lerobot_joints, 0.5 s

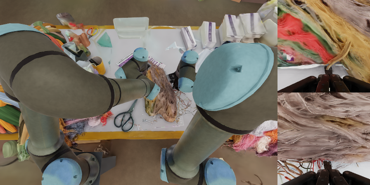R joints 78 -67 125 -148 -91 64, 488 -244 26, 0 0 -100, 97 26 0, 0. L joints 48 -59 110 -141 -90 179, 507 -2 23, 0 0 -100, -66 -75 0, 0. Camera 78 7 813, 42 0 -91, 0 -100 0
{"right_j1.pos": 78.4, "right_j2.pos": -67.3, "right_j3.pos": 124.9, "right_j4.pos": -148.0, "right_j5.pos": -90.8, "right_j6.pos": 64.2, "right_grip.pos": 0, "left_j1.pos": 47.5, "left_j2.pos": -59.0, "left_j3.pos": 109.6, "left_j4.pos": -140.8, "left_j5.pos": -89.9, "left_j6.pos": 179.2, "left_grip.pos": 0}

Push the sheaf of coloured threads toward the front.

{"right_j1.pos": 76.7, "right_j2.pos": -70.1, "right_j3.pos": 130.1, "right_j4.pos": -150.2, "right_j5.pos": -90.4, "right_j6.pos": 81.1, "right_grip.pos": 0, "left_j1.pos": 48.8, "left_j2.pos": -54.0, "left_j3.pos": 100.3, "left_j4.pos": -136.8, "left_j5.pos": -89.9, "left_j6.pos": 199.1, "left_grip.pos": 0}
